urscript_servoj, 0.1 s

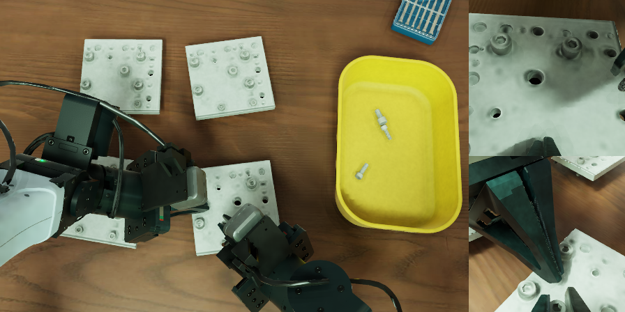R joints 47 83 13 45 1 0, 248 -3 88, 62 64 -45, 72 -70 1, 8. L joints -16 104 47 -14 51 60, 282 40 48, -1 -79 -61, -99 -7 10, 0. Camera 142 4 712, 30 -2 -95, 0 -100 2
servoj([0.8213, 1.4471, 0.2342, 0.7908, 0.0124, -0.0051]) # right
rq_move(236) # right
servoj([-0.2871, 1.8204, 0.8263, -0.2398, 0.8983, 1.0413]) # left
rq_move(255) # left

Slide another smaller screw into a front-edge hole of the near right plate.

servoj([0.8175, 1.4663, 0.2110, 0.8006, 0.0005, -0.0085]) # right
rq_move(252) # right
servoj([-0.2852, 1.8476, 0.8255, -0.2506, 0.8625, 1.0479]) # left
